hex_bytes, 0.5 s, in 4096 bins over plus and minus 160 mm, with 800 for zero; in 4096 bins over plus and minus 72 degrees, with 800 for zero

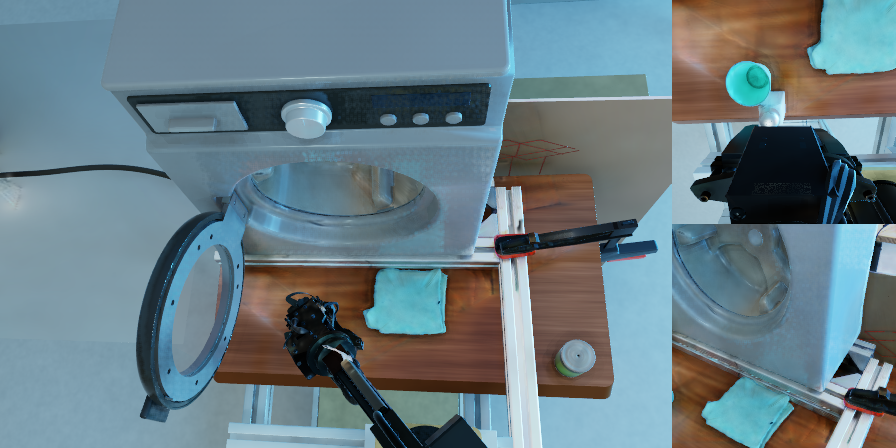R -126 825 159, -1 100 0, 99 1 -10, 46. Camera 938, -13 92 38, 99 14 0

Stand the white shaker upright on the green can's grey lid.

7EA7AC8727FB7FA8041BF
